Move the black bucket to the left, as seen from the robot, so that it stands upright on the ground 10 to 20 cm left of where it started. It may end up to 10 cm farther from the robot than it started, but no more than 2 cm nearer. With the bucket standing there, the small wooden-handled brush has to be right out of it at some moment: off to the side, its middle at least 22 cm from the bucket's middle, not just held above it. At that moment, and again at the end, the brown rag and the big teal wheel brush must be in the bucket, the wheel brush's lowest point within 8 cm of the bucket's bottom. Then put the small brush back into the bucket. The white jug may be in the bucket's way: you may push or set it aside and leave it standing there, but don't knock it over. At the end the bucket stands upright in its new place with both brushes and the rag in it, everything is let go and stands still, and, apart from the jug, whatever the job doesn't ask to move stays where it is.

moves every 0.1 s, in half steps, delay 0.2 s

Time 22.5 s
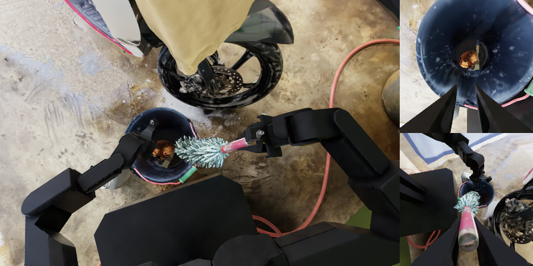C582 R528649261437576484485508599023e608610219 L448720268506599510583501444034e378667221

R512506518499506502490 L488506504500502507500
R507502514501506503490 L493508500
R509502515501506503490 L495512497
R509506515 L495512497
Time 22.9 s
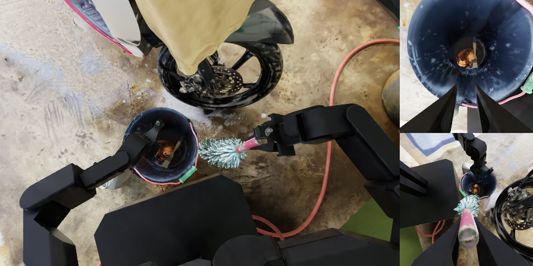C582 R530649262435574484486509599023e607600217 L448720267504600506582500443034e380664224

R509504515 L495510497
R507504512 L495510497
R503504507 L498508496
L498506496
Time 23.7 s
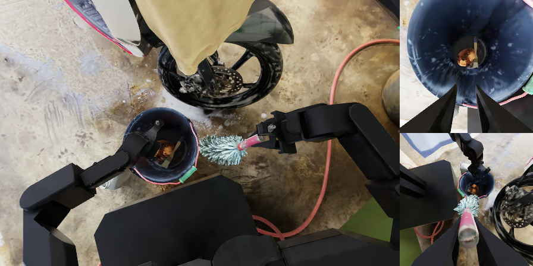C582 R531649264435574485488509599023e607600217 L448721267504600506583500444034e380664224

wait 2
L516522505505500492500
L531544511510500485500
L548574510508498477500e523542486
L565584518512498470500e533554483
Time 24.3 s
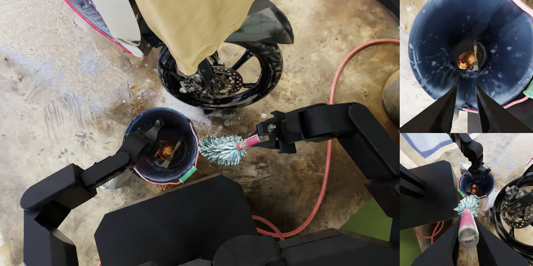C582 R531649264435574485488509599023e607600217 L450725269509599511582499443034e381667223

L558590517511498472500
L553598513511496472500
L537602517505494484500
L527602520499494497500
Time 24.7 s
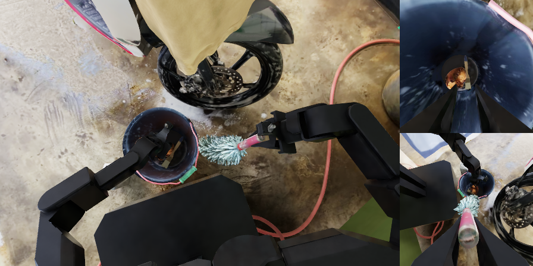C582 R531649264435574485488509599023e607600217 L464743272531593522580487441034e388677220

L525604521
L523608513
L509602504495498504500e568530499
L502588504495496504500e562524500
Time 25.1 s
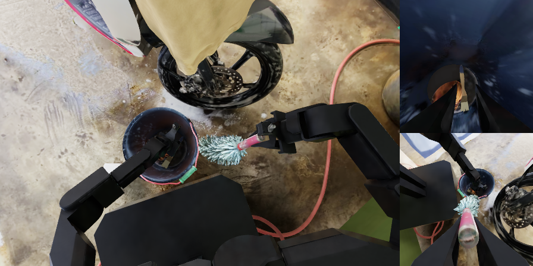C582 R531649264435574485488509599023e607600217 L471761277534591524580485442034e399684220

L501558506497494501500
L499532509
L498512506
L501504503
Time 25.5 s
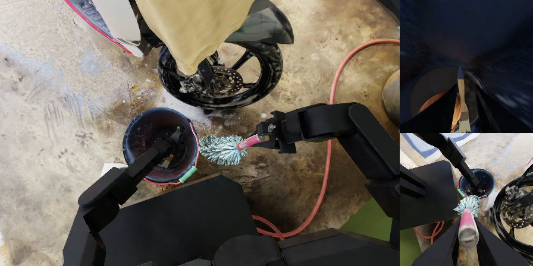C582 R531649264435574485488509599023e607600217 L471774277532592523581486443034e408687220

L504498501
L507498500
L507498500
L507498500
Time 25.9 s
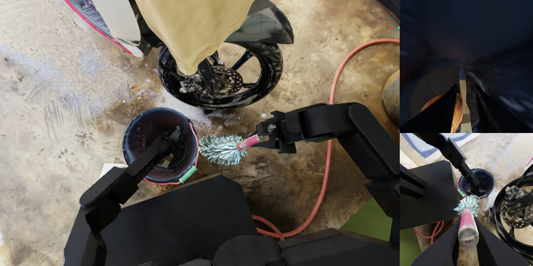C582 R531649264435574485488509599023e607600217 L470775277531592523581487443034e409687221

L504498501
hold
hold
hold
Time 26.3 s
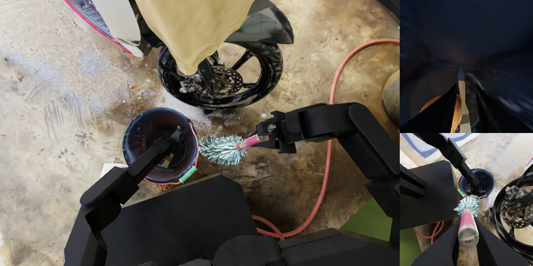C582 R531649264435574485488509599023e607600217 L471774277532592523581486443034e410688221

L497514501500498500495
L494528501501498498495
L489538498
L485540497
L487536498
L491534499
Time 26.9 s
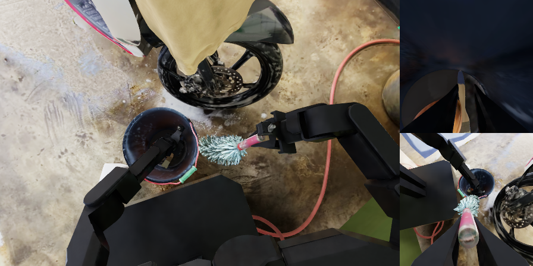C582 R531649264435574485488509599023e607600217 L471780278534591524581485443029e413688221

L493528496
L491522496
L489514498
L491508499
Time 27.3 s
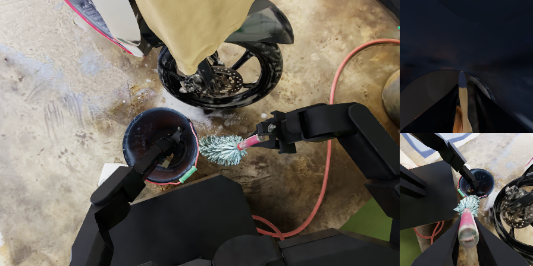C582 R531649264435574485488509599023e607600217 L471784278533591524581485444029e418688222

L497504498502500501471
L497504498502500501471
L501502496500500500486
L499504494500500500486
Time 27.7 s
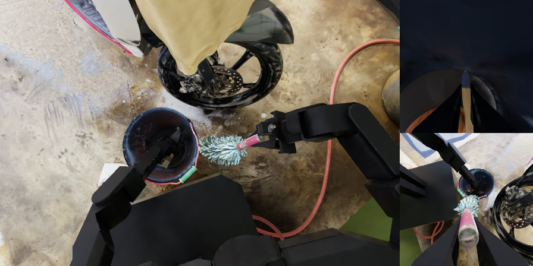C582 R531649264435574485488509599023e607600217 L470785278532591525582487444015e418688222

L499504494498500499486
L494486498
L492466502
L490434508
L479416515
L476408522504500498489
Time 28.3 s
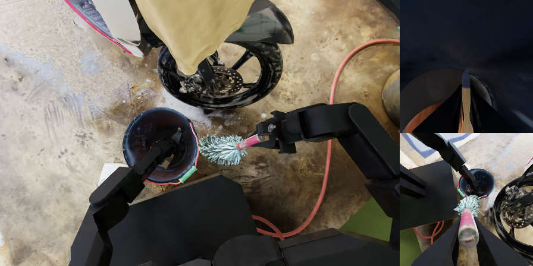C582 R531649264435574485488509599023e607600217 L471781276532592522581486443011e413688221

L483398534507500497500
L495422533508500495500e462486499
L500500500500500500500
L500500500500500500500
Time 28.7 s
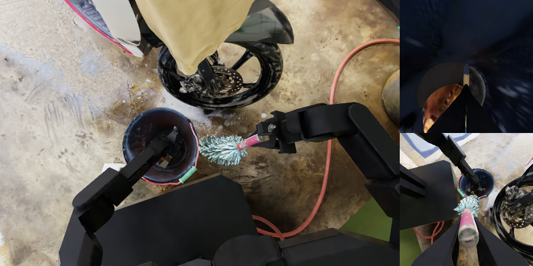C582 R531649264435574485488509599023e607600217 L468767277532592522581485443000e403687219

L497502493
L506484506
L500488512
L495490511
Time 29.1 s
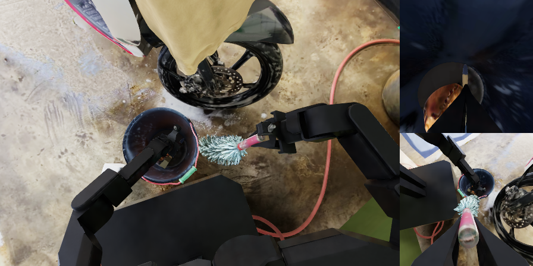C582 R531649264435574485488509599023e607600217 L468769275532592521581485443000e403687218

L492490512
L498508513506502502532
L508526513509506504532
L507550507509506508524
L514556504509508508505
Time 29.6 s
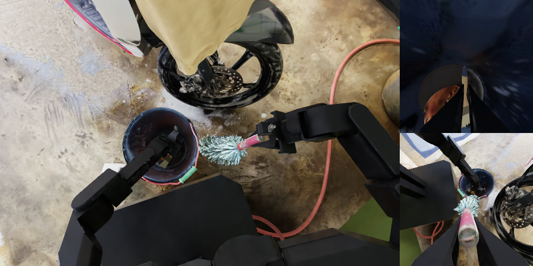C582 R531649264435574485488509599023e607600217 L469770277532591524580488441027e405688219

L509552497503504507500
L501548491
L493540496
L492536497
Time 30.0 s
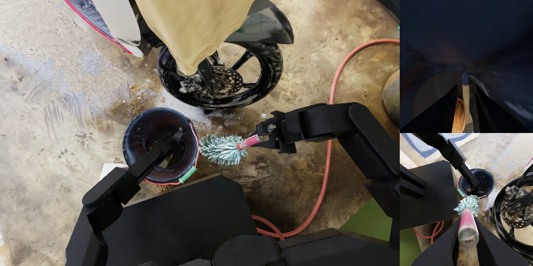C582 R531649264435574485488509599023e607600217 L471779278531591528578493437031e413688221

L497528498
L499524494
L501514496
L501510496
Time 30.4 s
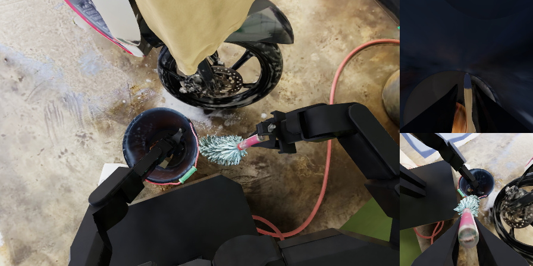C582 R531649264435574485488509599023e607600217 L471783278530591528578493438031e416688221

L503506495
L503504495
L506502494
L506502494
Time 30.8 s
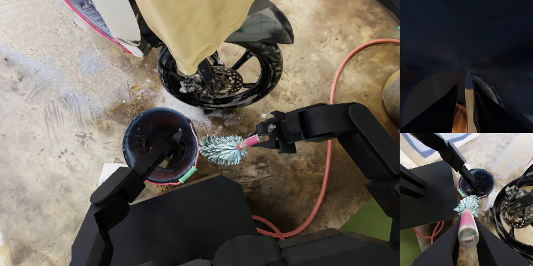C582 R531649264435574485488509599023e607600217 L470784278529592527578494438031e417688222

L505502496
L504502498
hold
hold
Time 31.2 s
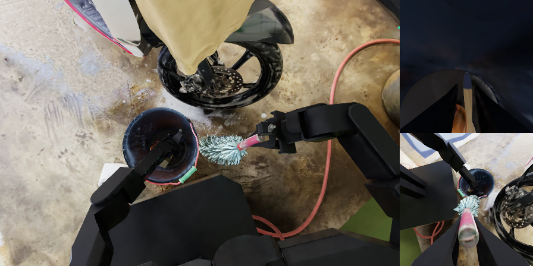C582 R531649264435574485488509599023e607600217 L471784278529592527578493438031e417689221

hold
hold
L497506498
L497508498
L496512495
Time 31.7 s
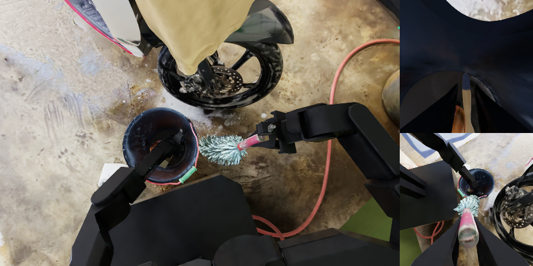C582 R531649264435574485488509599023e607600217 L471784278530592527578493438031e418689221

L498510496
L498510496
L499510497
L499510497500498500469
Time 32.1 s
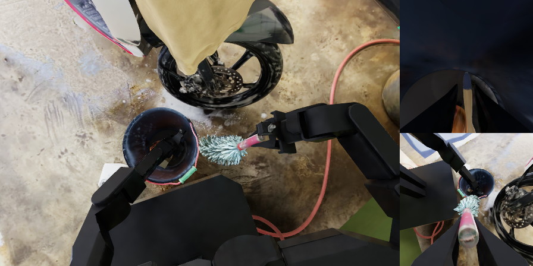C582 R531649264435574485488509599023e607600217 L470785278530592527577493437031e418689221

L501510496500498500469
L500506488498500499483e507502497
L500504488498500499486
L500504488498502499486e507504497
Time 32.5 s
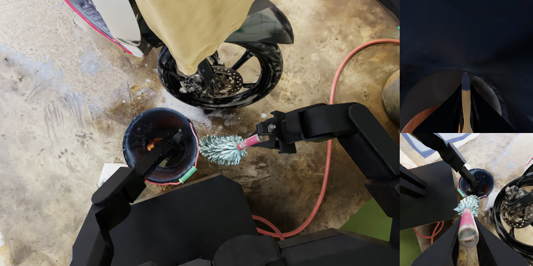C582 R531649264435574485488509599023e607600217 L470785278529591528578494438015e418688222

L502504489498502499486e508504498
L504504491e509504497
L502504489e509504497
L499504490
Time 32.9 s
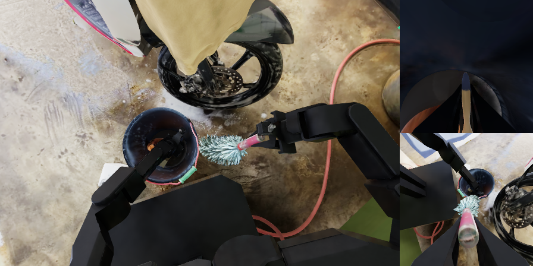C582 R531649264435574485488509599023e607600217 L470785278529591528578495438015e418688222

L499504490e507504497
L504504491e509504497
L504504491e509504497
L499504490
L499504490
L501504491e508504495
L504504491e508504495
L501504491e508504495
L498494492
L497482491
L496462495
L484450502
L483430508
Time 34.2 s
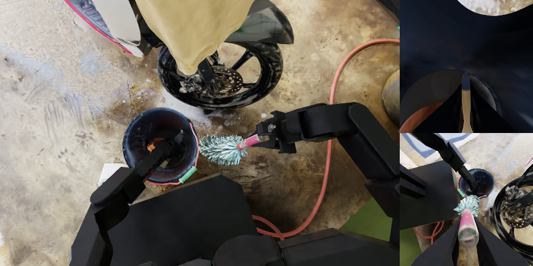C582 R531649264435574485488509599023e607600217 L471783276529592527577494437015e415688221

L476416511
L472416517
L479422522
L490446522
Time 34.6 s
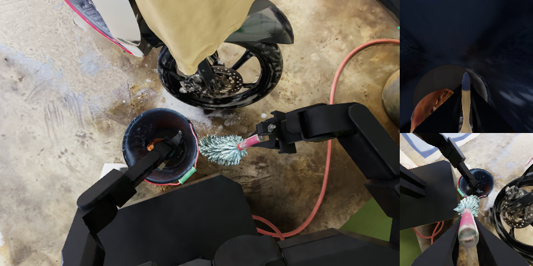C582 R531649264435574485488509599023e607600217 L468772274528593525577493437014e405688219

L496466521
L491482518
L488484518
L486484517
